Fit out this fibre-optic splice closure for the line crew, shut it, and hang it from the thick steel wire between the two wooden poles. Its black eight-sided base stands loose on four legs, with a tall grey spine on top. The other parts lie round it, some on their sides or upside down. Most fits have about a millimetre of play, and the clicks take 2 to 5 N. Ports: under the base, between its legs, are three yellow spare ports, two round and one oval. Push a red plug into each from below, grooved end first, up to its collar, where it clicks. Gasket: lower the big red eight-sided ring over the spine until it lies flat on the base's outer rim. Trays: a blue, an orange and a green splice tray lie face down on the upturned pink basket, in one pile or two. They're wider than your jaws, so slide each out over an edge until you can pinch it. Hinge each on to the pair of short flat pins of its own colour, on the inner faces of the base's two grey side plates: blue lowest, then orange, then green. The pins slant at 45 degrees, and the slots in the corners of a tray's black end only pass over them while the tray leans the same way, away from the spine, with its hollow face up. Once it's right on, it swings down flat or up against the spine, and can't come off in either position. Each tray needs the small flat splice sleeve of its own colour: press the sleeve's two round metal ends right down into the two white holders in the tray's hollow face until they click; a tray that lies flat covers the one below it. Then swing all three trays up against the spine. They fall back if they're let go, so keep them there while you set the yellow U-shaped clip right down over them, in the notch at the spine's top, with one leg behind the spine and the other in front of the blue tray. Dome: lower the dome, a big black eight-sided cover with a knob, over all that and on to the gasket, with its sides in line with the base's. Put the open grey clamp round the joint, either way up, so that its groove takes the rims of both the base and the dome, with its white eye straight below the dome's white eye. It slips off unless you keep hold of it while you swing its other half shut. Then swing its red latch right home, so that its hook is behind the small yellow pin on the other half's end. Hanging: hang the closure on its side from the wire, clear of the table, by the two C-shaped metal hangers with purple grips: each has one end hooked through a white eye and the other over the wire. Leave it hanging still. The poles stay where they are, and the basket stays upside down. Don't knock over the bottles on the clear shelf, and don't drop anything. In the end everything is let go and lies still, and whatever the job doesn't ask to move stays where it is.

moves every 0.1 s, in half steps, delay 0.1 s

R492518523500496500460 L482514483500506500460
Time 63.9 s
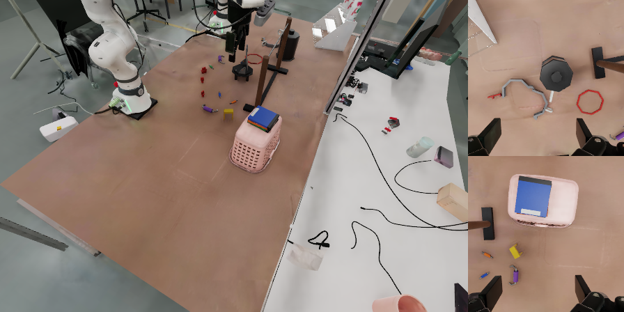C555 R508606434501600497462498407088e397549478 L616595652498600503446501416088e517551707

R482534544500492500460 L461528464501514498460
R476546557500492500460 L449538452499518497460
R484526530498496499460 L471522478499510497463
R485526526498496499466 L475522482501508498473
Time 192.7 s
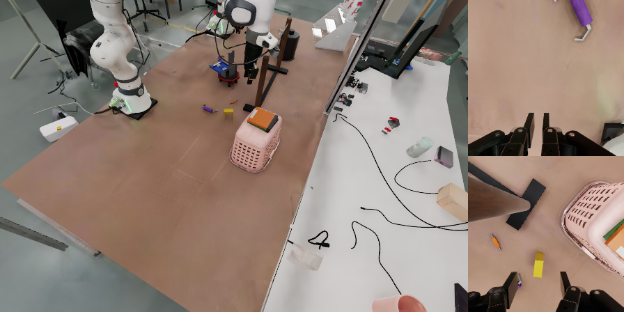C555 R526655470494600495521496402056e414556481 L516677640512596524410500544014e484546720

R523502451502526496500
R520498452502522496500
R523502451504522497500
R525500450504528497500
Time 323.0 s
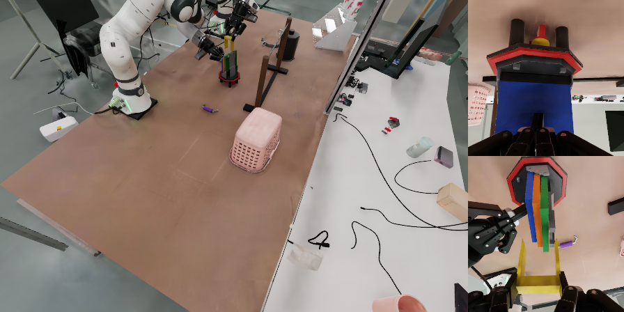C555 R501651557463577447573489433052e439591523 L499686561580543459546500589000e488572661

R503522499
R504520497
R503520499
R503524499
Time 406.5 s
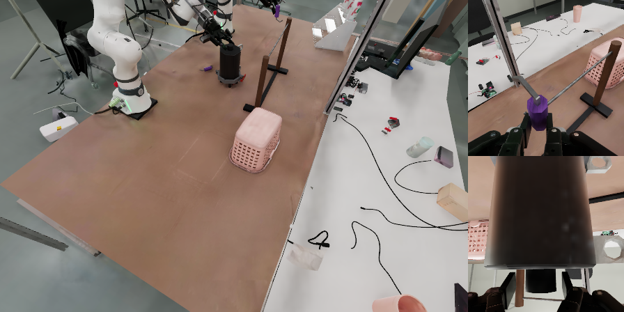C555 R504660555568540439567500574060e399559522 L563617571539559429410506456021e494546712

R506504496
R505502498500500500460
R502502501500500500460
R502500501500500500460
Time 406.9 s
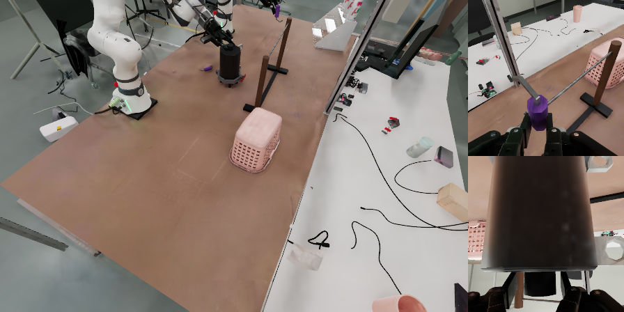C555 R505660554568540439567500574052e400559522 L563617571539559429410506456021e494546712

R502500501500500500460
R500502500500500500463
R500502500500502500463
R500502500500502500463
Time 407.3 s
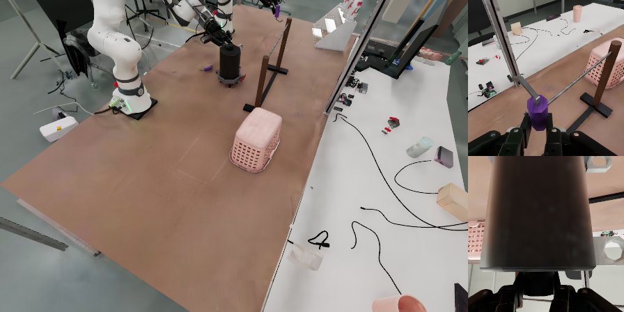C555 R505660554568540439567500575037e400559522 L563617571539559429410506456021e494546712

hold
hold
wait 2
R504466497504498497490
R507430494505498494490
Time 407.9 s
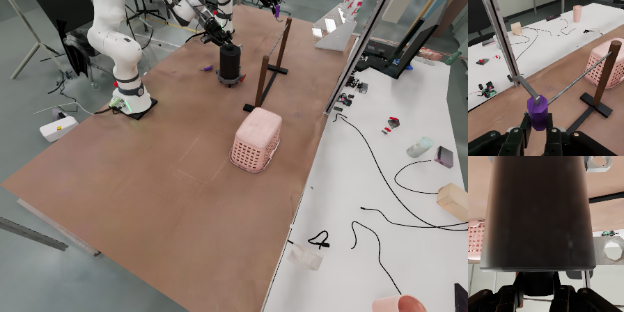C555 R505660554568540438567500574037e400559523 L563617571539559429410506456021e494546712

R525430481516494485490
R544450468523492475490
R554490459526488472490
R553496458526488472490
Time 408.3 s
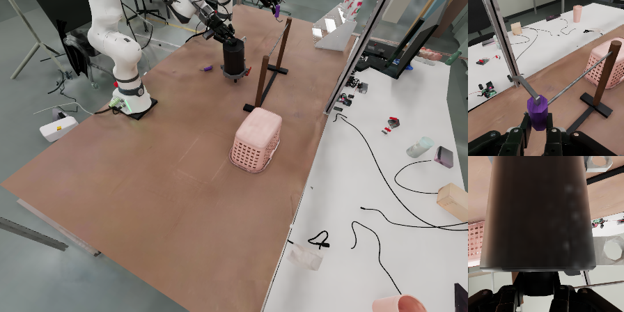C555 R510653550574541446564482575037e397554514 L563617571539559429410506456021e494546712

R548486467528488473490
R549484470528490473490
R551492466528490473490
R552496469529490471490
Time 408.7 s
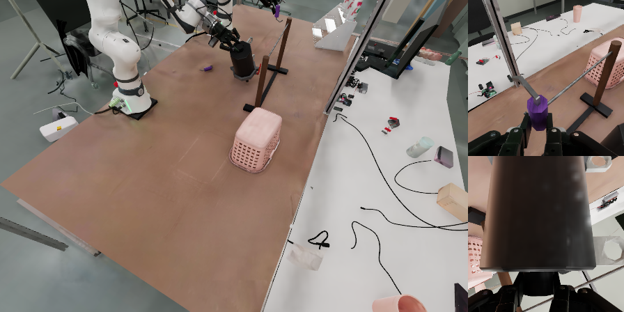C555 R520655542583537459555456571037e398552508 L563617571539559429410506456021e494546712

R552500469531488472490
R552500469530490474490
R552504469532490475490
R553504472532490475490
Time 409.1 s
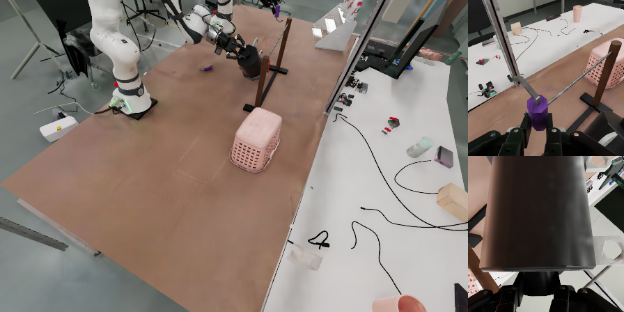C555 R529659534591531472542433561037e402554507 L563617571539559429410506456021e494546712

R552508474532488473490
R553512472533488476490
R555514473533488476490
R555514473533490476490
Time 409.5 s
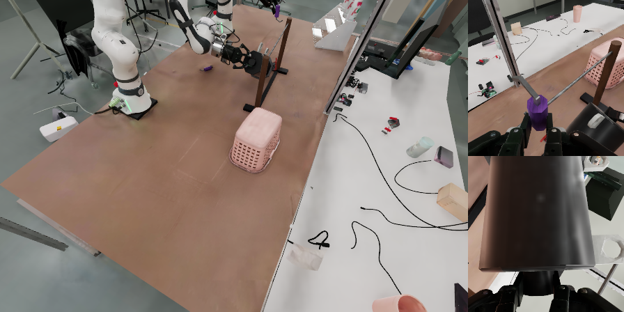C555 R538665527596523484528415545037e409557510 L563617571539559429410506456021e494546712

R554518474534490474490
R551522475535490477490
R536506490521492483490
R534502489520494485490
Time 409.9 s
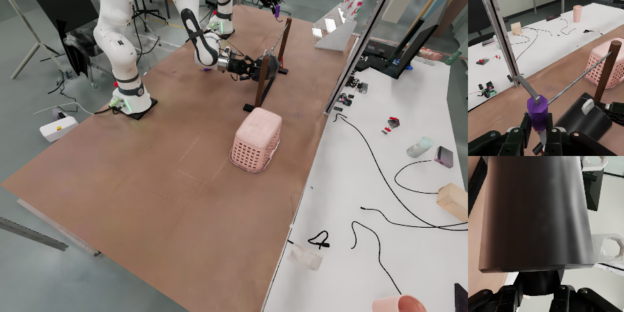C555 R547674520599513493515405526037e419565514 L563617571539559429410506456021e494546712

R533502491525494485490
R538510485524492482490
R532512484518494486490
R526496497515494487490
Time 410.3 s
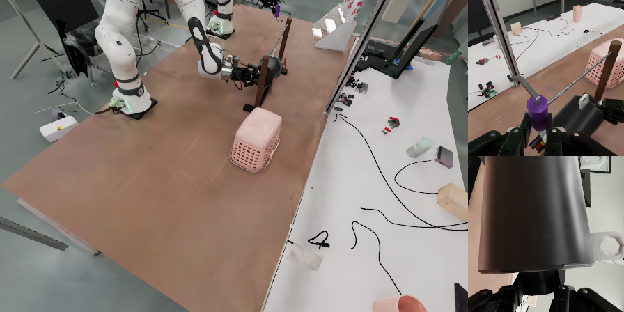C555 R552680516600508498508401512038e427571516 L563617571539559429410506456021e494546712

R521488503514494489490e507518519
R519490498511496490490e505518522
R516490499509498491490
R514488504509498491490
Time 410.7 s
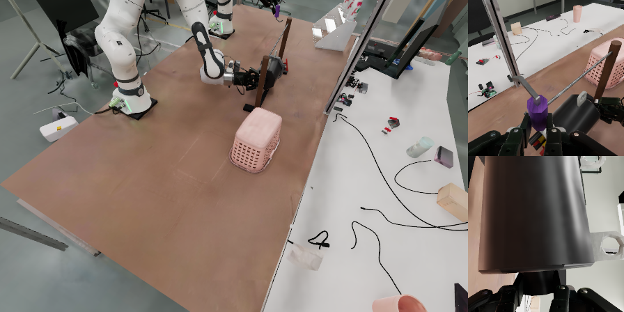C555 R555683514600504501504400505038e430576518 L563617571539559429410506456021e494546712

R516486499509498491490
R517486497509498491490
R515488500508496493490e500514520
R511482505505498494490e493508521
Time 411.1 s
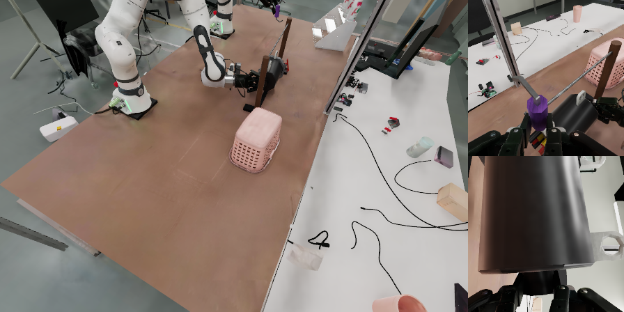C555 R556685513600502501502400501038e432579520 L563617571539559429410506456021e494546712

R507478508503498495490
R506478507
R507476499503500495490
R508476502503498495490
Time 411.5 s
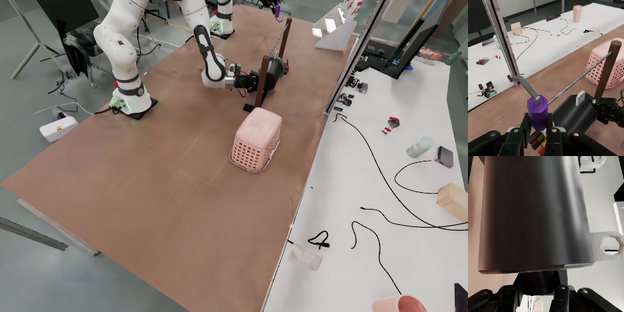C555 R557685513600502502502400500038e431580522 L563617571539559429410506456021e494546712

R506476507503498495490
R502484505
R500494500
hold
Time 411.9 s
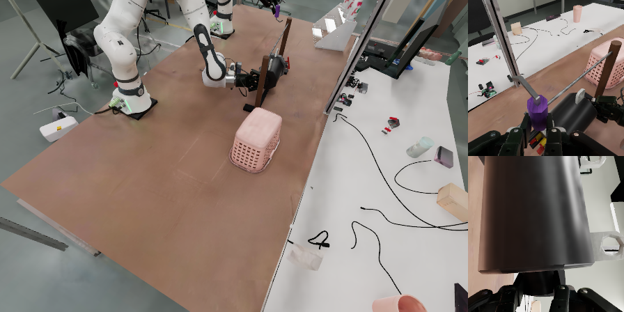C555 R557683514600500503500400499038e431580522 L563617571539559429410506456021e494546712

R502496501
hold
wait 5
R499498497 L481512480505500503490
R498498495 L463522461511500505490
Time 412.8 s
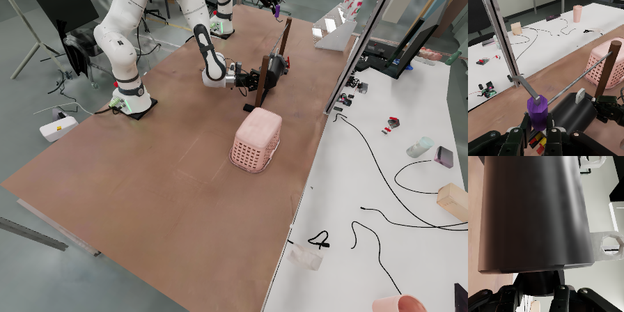C555 R558682514600499502499400499038e431580522 L562618571538559429410506456021e495546712

R497498492501502498490 L456524448512498508490
R496498494e492508523 L468524450508498506490
R495498496e489510528 L474532452505498503490
R496500498 L472534452504500502490
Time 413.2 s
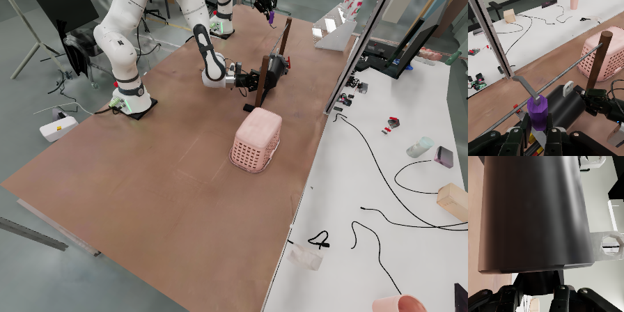C555 R557682512600499501499400498038e431580522 L554623561536566434410506456021e498547706

L478534448
R502500492 L482536448
Re493510521 L482540449
Re489512528 L484540449496500498490
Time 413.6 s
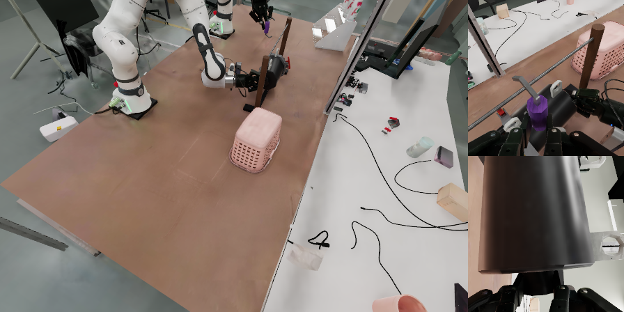C555 R557682511600499501499400498038e430581525 L549631551535567435410505457021e505550697

R498500504 L487538448494500495490
L488540450494500495490
R502498490 L487542448495498497490
R502498496e490510522 L491538449495498497490
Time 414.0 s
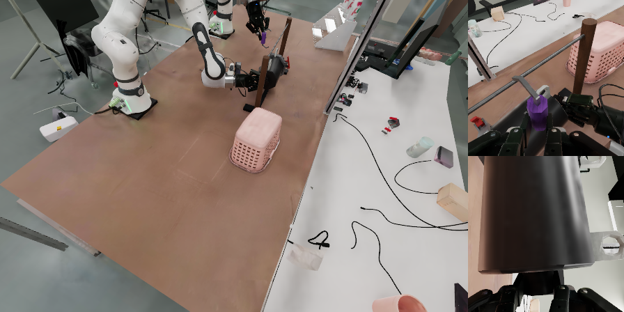C555 R557682511600499501499400498038e428582528 L545640541537564433410506457021e512555688

R498500508e486514531 L492536452494500495490
R498502508 L495524469
L495516478
R503496488 L497514479496500498490
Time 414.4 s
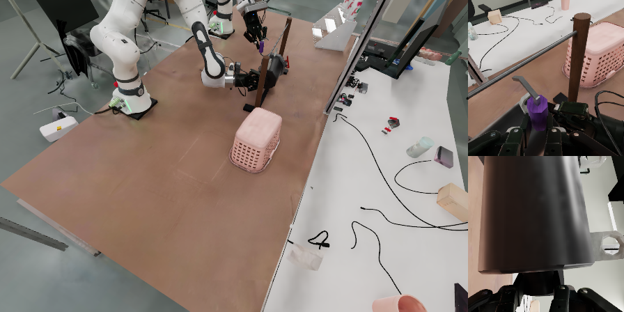C555 R557682513600499502499400499038e427584532 L544647533538562431410506456021e515561679

R502498496e490512522 L494520475
R498500510e484514530 L495520478
R497502507 L497510483498500499490
L497508488
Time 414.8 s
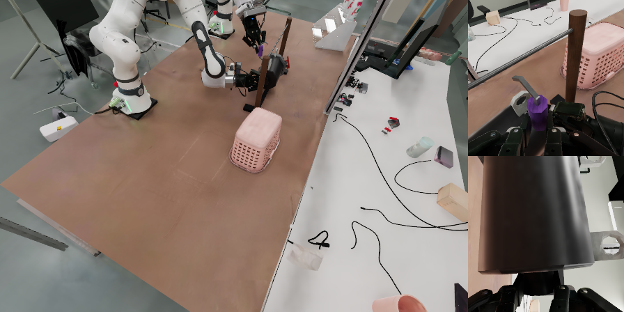C555 R557682513600499502499400499038e426585533 L543650529538560430410506456021e516563676

R503496488 L497510488496500498490
Re491512520 L497510488
R499500513e485516528 L497508488
R497502505 L498508490
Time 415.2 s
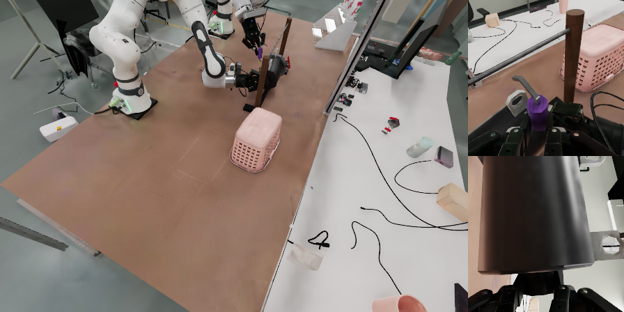C555 R557682512600499502499400499038e426585534 L542652527538559429410506456021e516565674

R501502494 L501504494
R503496488
R502498501
R497502512
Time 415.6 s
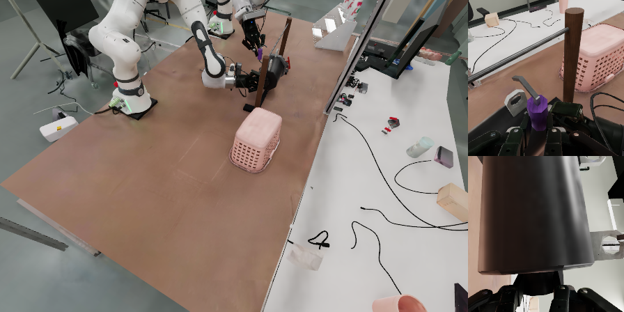C555 R557682511600498501498400498038e425587536 L542653526539559429410506456021e517566673

R498502504
R500500491
R503498495
hold
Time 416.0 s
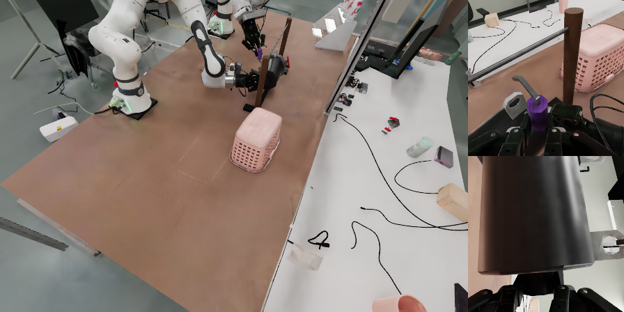C555 R557682511600499501499400499038e425587537 L542653526539559429410506456021e516566673

R500502504
hold
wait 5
R499500497502504501490 L509502495499494493490
R500500496503508504490 L515502492498490486490
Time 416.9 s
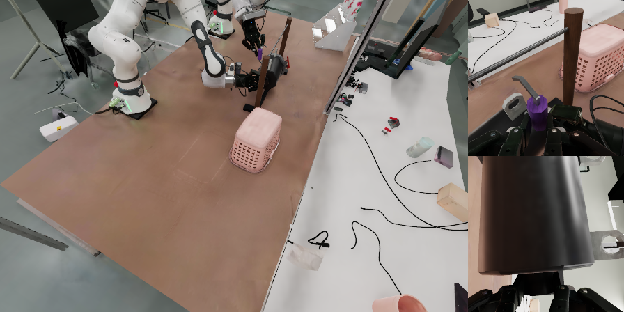C555 R557682512600499501499400498038e425587537 L542653526539559429411507456021e516566673

R498498499501506503490 L516500490499492488490
R499496502 L517498492
Re491510515 L526494497
Re492512518 L519498498
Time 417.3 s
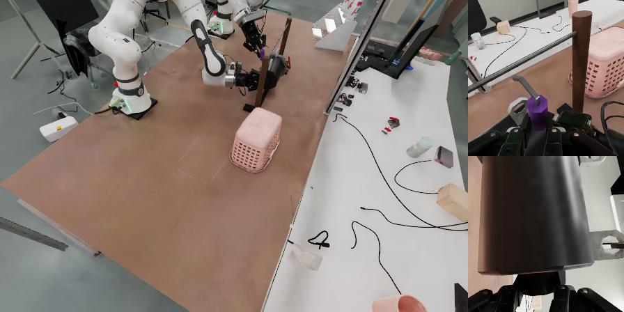C555 R557682511600500498500400498038e424586537 L546652524546555431413512452021e515567671

L511498496
R498500504 L511496496
R501498494 L514494498
R502498496 L510496498
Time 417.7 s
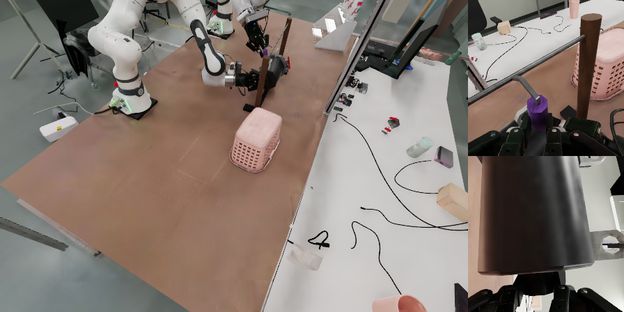C555 R557682511600500498500400498038e423588539 L549652524546555431413512452021e517568671

R498500504e490512517 L508496497
R499502506e488514521 L508494497
L510496498501500503490
L509500500500500504490
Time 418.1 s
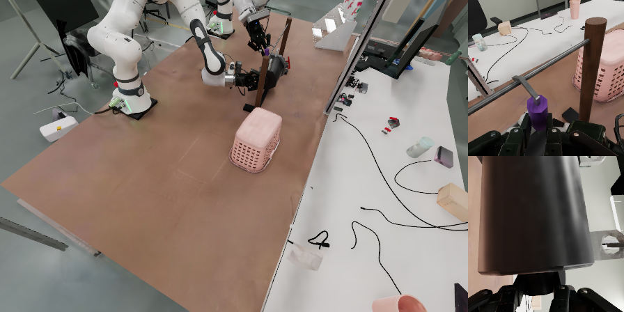C555 R557682512600500498500400498038e422589540 L551650523546555431413512452021e518568671

R503498495 L510502498502502505490
R502500501 L510504498502502505490
R500508509505498498490e494518517 L507504499501500507490
R500514509508500497490e497526521 L500506500501500507490
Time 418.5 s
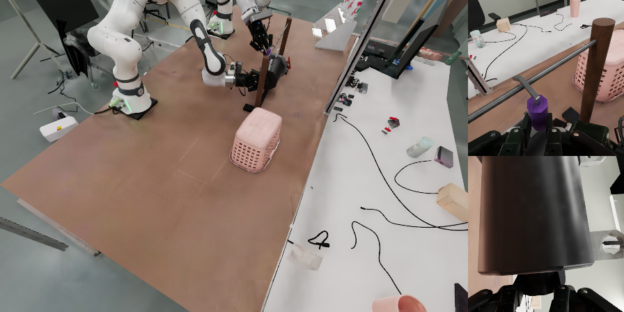C555 R557682511600500498500400497038e422589541 L553651523544557431413509452021e519569671

R503512504506500496490 L496506498
R503510504505500498490 L500504500503502504490
R504506502508500497490 L502506501502500505490
R503508499506502496490 L502506501502500505490
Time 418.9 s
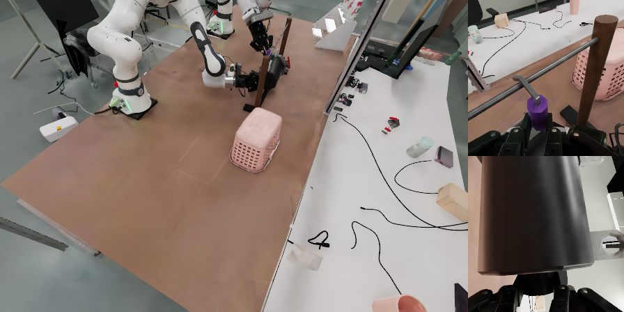C555 R557684513600498499498400492038e422593543 L553652523542559431413506452021e520570670

R501506498 L500504500501502503514
L500502500501500503511
L500502500502500501511
hold
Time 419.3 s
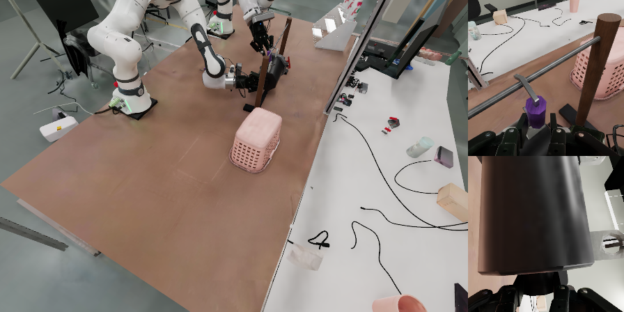C555 R558685513600497498497401490038e423594543 L553653523541560431412505452031e521570670

hold
hold
hold
hold
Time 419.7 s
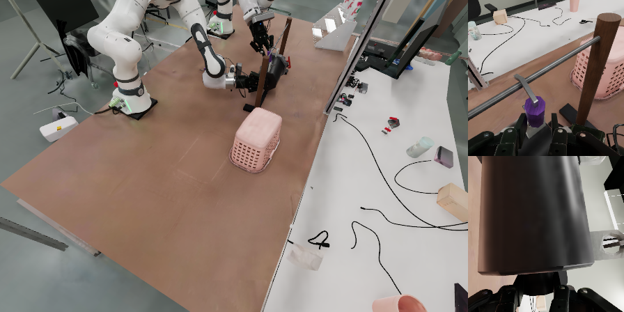C555 R558685513600497498497401490038e423594543 L553652523541560432412505452032e521570670

hold
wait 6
R502504505505498498490 L490486517
R504508511511500496490 L479470535
R504508511509500495490 L468458554500496504500
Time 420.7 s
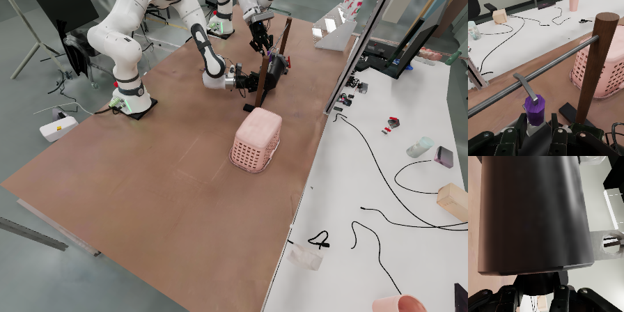C555 R558685513600496498496401487038e423594543 L552651524541561432412505452032e520568672

R505506504 L464460558500494509500
R504500497 L476482537501496507500
R504498497 L474490536501492512500
L464492543501484521500
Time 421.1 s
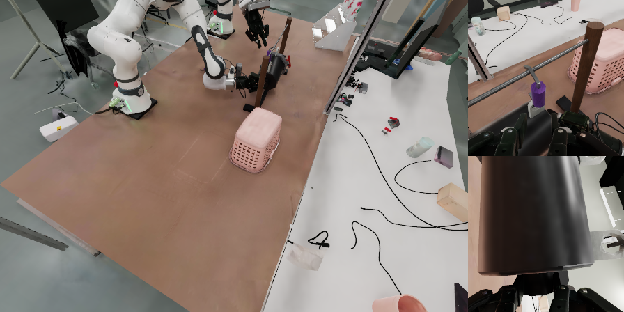C555 R558686514600495498494401485038e424596544 L546645533540563433414501449032e514560681

L460488552502484519500
Re495504506 L460480552501484516500
Re494506508 L458488551501482521500
L464492549502486519500
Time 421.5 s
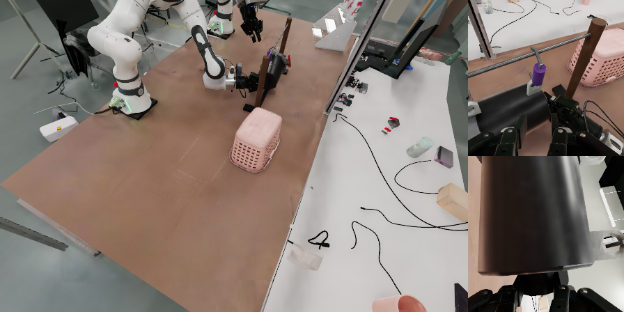C555 R558686514600495498494401485038e424596544 L538642543538569438421489439032e509554688

L463484551502486519500
L460484552501482522500
L462488548502486519500
L460486548502484519500
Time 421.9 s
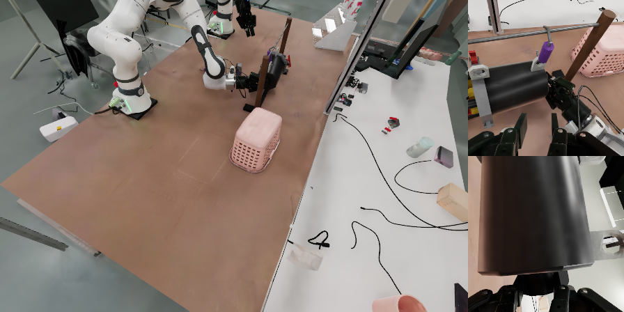C555 R558686514600495498494401485038e423596544 L530640553534575444431479430032e501550696

L457488549502482523500
L464492543504486520500
L464494545504484520500
L457502544505480527500
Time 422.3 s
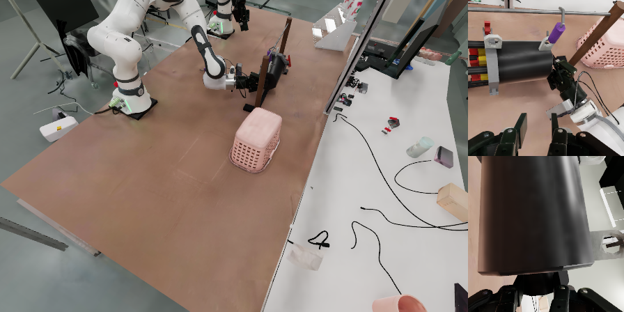C555 R558686514600495498494401485038e423597545 L522638562529581449444471422032e493547705

Re493508510 L449508549506478529500
Re493508510 L451508548506478529500
L457516540509478528500
L458522533508478530500
